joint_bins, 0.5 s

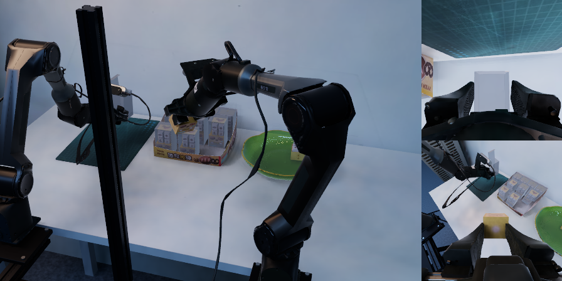R joints 48 72 -56 -3 33 7, 238 -31 247, 44 51 -74, 71 -71 -6, 39. L joints 3 121 -53 14 -41 -6, 514 279 75, 90 -12 -43, 15 99 4, 47. Camera -732 -358 803, 82 23 -52, 26 -96 0

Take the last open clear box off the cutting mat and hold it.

128 128 128 128 128 128 74 99 91 165 97 129 175 94
